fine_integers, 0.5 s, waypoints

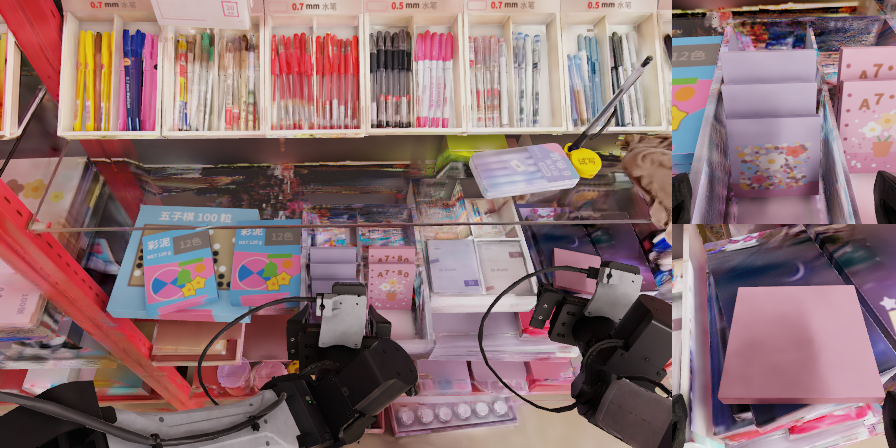R 314 -377 73, 85 -19 -50, -23 -97 -3, 97. L 276 -6 102, 90 -2 -44, -3 -100 -1, 89. Camera 5 8 712, 57 -2 -82, -2 -100 1
31401,-37659,7290,26220,-3255,15191,9738,27581,-631,10236,26626,-472,16518,8935

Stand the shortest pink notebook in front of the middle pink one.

33030,-38688,8062,25655,-3360,15515,9780,27093,-129,10194,26723,-393,16626,9032
